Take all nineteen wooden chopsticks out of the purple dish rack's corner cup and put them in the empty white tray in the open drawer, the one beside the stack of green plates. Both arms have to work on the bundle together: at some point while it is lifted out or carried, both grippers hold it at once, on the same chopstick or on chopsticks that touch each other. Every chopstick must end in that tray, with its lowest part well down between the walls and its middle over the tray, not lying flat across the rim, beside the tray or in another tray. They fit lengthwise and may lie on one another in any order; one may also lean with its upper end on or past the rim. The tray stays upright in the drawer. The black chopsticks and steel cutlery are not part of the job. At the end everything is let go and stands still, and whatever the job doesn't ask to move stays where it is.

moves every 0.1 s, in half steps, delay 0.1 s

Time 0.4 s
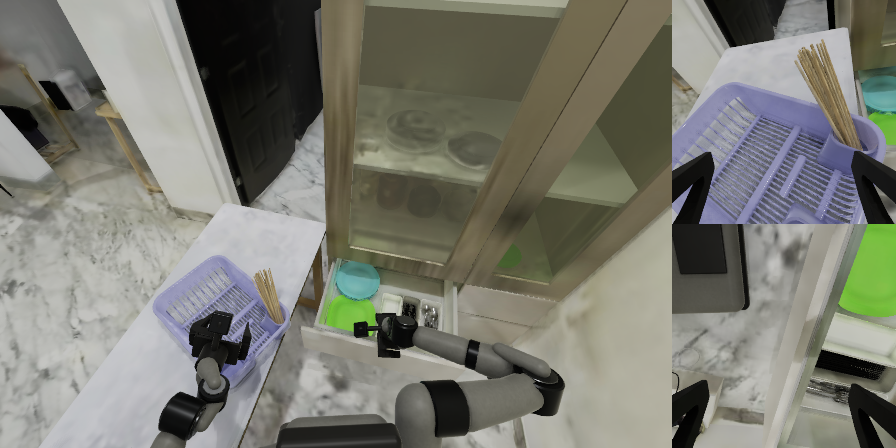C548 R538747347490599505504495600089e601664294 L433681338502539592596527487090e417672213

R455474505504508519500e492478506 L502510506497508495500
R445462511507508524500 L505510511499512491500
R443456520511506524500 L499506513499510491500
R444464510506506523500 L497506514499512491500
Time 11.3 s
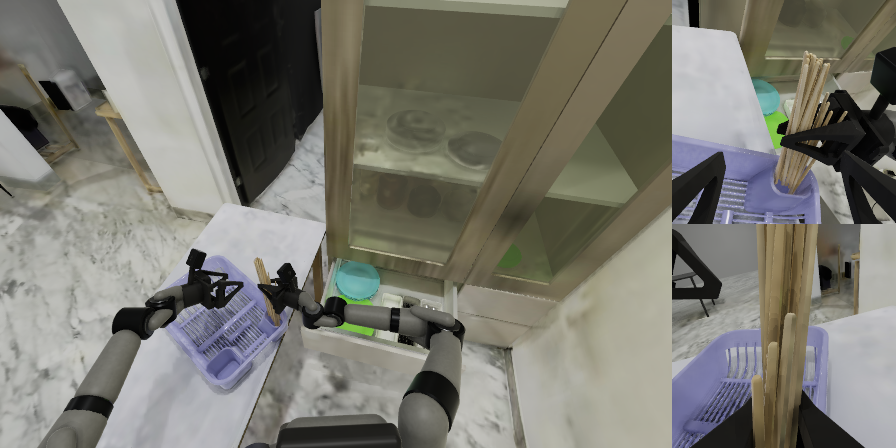C548 R444693372411509544545523586014e568680327 L432678364567544560574464443075e410636250

R495454506
R497476502
R499488498e498484501
R498498497e498488501
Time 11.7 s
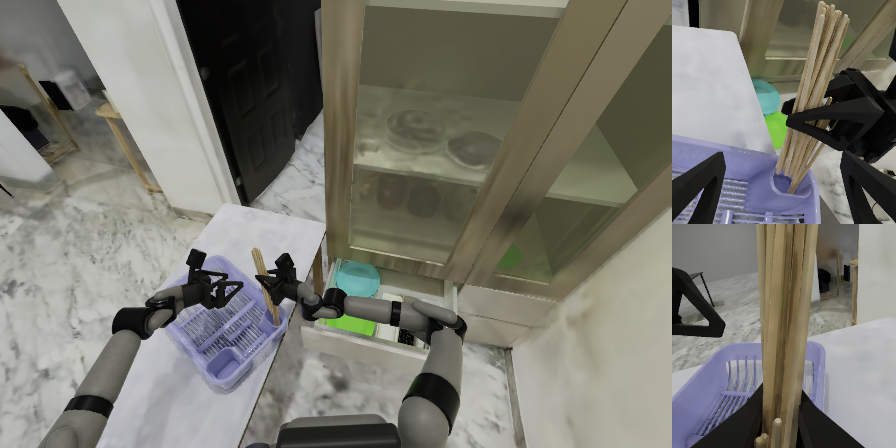C548 R443686374411508544545522586014e567676327 L432678364567544560574464443075e410636250

hold
hold
hold
hold
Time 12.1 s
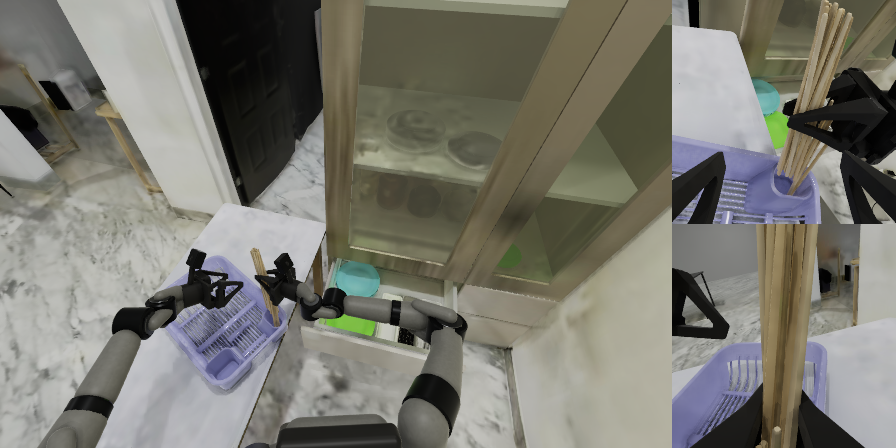C548 R443686373411508544545522587014e567675327 L432678364567544560574464443075e410636250

R498484504
R496466508
R490434517
R486412522
